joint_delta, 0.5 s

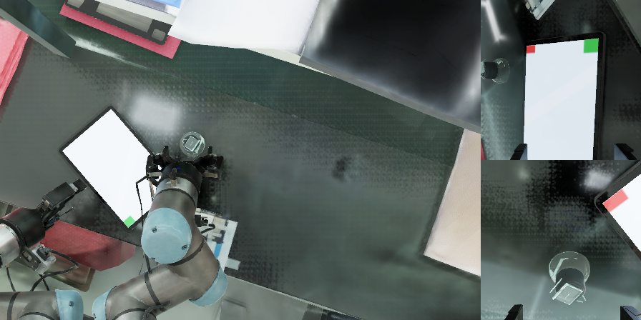R joints -43 -101 -132 -10 75 -335, 502 99 89, 48 15 -86, -32 95 -1, 86. L joints 112 -90 156 -185 -118 -50, 335 291 85, 58 -28 -77, -69 33 -64, 79. Camera 481 -28 1129, 4 2 -100, 34 -94 0

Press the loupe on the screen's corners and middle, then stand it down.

R503518502483498502501 L503464493545499503508
